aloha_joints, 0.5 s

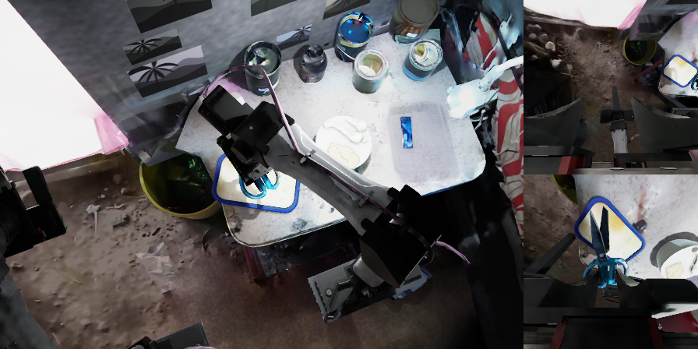R joints 27 95 79 -65 1 15, 265 -89 126, 16 6 -99, 21 -98 -2, 31. L joints 11 85 111 -87 5 11, 273 276 311, 49 0 -87, -1 -100 -1, 87. Camera 48 -14 1051, 22 -9 -97, -37 -93 0
[0.193, 1.478, 1.931, -1.523, 0.093, 0.187, 1.00, 0.467, 1.653, 1.374, -1.127, 0.017, 0.254, 0.36]

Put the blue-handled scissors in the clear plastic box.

[0.193, 1.478, 1.931, -1.523, 0.093, 0.187, 1.00, 0.286, 1.424, 1.169, -1.123, 0.041, 0.224, 0.00]
